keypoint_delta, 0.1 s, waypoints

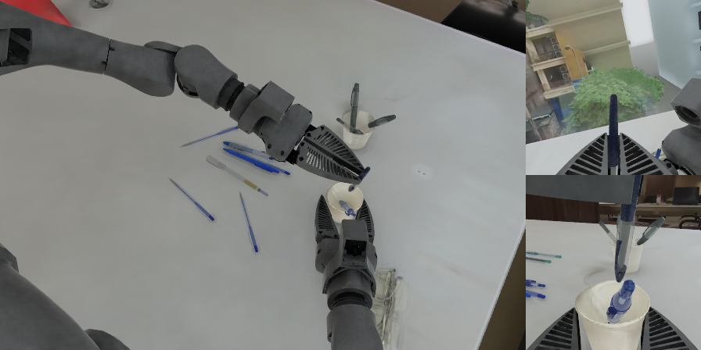R 154 795 513, 8 31 95, 100 0 -8, 68. L 159 669 494, 83 23 -51, -55 24 -80, 9. Camera 825, 0 81 59, 100 0 0

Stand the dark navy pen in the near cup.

R500499501505501499496500500 L504527500503494502498496495
